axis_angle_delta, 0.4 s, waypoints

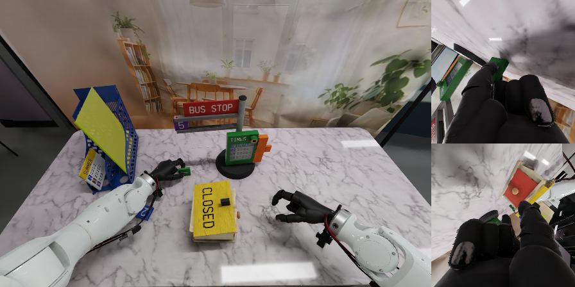R 339 -206 125, -3 97 -24, -98 2 17, 37, tips 13 -114 201, 17 -162 199, -3 -121 122, 12 -123 89, 27 -118 103. L 555 124 27, 14 -90 -42, 98 17 -4, 7, tips -3 132 209, -14 146 195, -22 118 121, -8 119 114, 8 117 107. Camera 90 -12 704, 68 0 -73, 0 -100 0

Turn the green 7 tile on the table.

right position: 0.0 -0.2 0.0; rotation: -0.94 0.11 -0.34 0.2; gripper: 4.0; thumb: 0.0 0.0 0.0; index: 0.0 0.0 0.0
left position: 0.0 0.0 0.5; gripper: 0.0; thumb: 0.0 0.0 0.0; index: 0.0 0.0 0.0; middle: 0.0 0.0 0.0
